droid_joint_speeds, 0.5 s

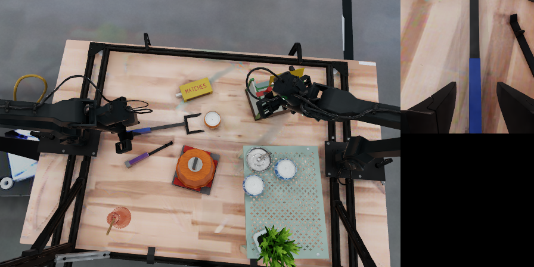R joints -21 74 48 -27 21 27, 176 -176 158, 53 37 -76, -58 82 0, 37. L joints 10 44 15 -28 -2 -3, 42 260 58, 13 -52 -85, -97 -25 0, 36. Camera -200 25 1005, 25 2 -97, 9 -100 1

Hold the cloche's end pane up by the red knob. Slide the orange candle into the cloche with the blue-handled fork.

[-0.01, 0.02, -0.08, 0.05, 0.07, 0.11, 0.55, 0.00, 0.00, 0.00, 0.00, 0.00, 0.00, 0.55]
